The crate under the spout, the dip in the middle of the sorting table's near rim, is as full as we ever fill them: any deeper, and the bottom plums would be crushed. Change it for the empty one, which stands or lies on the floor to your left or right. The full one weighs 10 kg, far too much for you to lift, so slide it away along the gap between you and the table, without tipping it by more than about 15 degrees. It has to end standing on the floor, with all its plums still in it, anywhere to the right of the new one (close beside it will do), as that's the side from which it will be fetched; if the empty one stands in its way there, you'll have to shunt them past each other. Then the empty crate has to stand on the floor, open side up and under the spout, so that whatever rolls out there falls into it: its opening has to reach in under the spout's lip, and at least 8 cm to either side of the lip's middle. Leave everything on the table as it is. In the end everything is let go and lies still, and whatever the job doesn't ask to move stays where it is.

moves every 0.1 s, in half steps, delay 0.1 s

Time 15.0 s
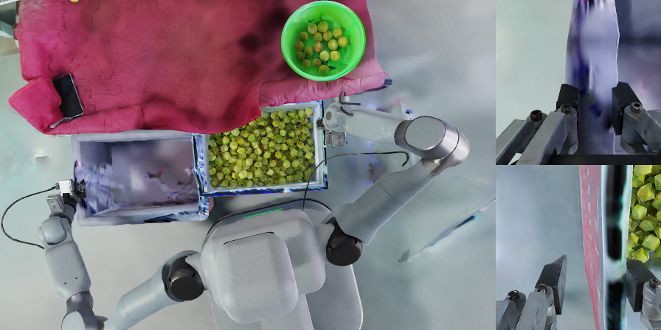C594 R550899270496600496400496495044e598748251 L316895222492585552600504508020e369789118

R550508484496502493500e521506485 L556500515500506492500
R549508486498500493500 L558500515502506492500
R549508486498500493500 L559500513502506492500
R549508486496502491500 L559500513502506492500e501488498
R549508486496502491500 L558498515502508492500e499486498
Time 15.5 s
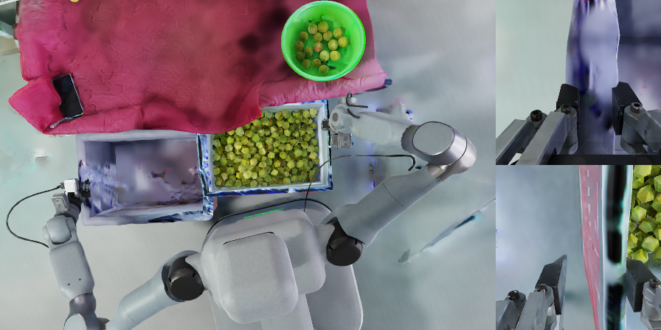C594 R554899269496600496400496495044e602749248 L320895223492585552600504509021e370789116

R549508486498502493500 L558500515502508492500
R551508487498500493500 L560500516503506490500
R551508487496500491500 L560500514503506490500
R549508486496502493500 L560498514502506492500
R549508486498502493500 L560498514502506492500
